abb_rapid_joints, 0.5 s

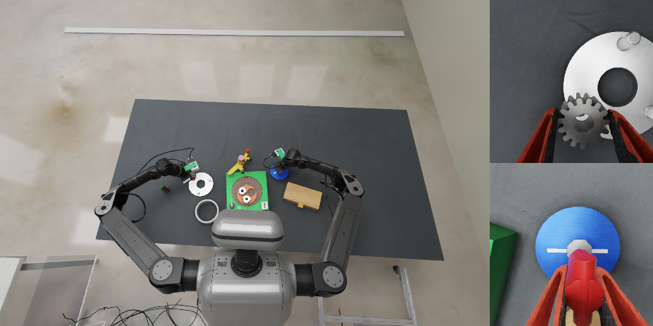R joints 26 149 -85 -22 -77 44, 505 -178 76, 18 6 -98, 41 -91 2, 22. L joints -22 126 -77 10 57 15, 454 313 67, 16 -30 -94, -88 -47 0, 42. Camera 78 5 1225, 37 1 -93, 3 -100 0
T_ROB_R: MoveAbsJ [26.1,149.0,-84.6,-22.1,-76.6,43.6], vmax, fine, tool0;
T_ROB_R: g_MoveTo 22.0;
T_ROB_L: MoveAbsJ [-22.2,125.6,-77.2,9.7,57.1,14.6], vmax, fine, tool0;
T_ROB_L: g_MoveTo 42.0;

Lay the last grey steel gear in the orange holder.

T_ROB_R: g_MoveTo 0.5;
T_ROB_L: MoveAbsJ [-23.2,125.0,-76.6,9.2,57.5,14.0], vmax, fine, tool0;
T_ROB_L: g_MoveTo 0.0;
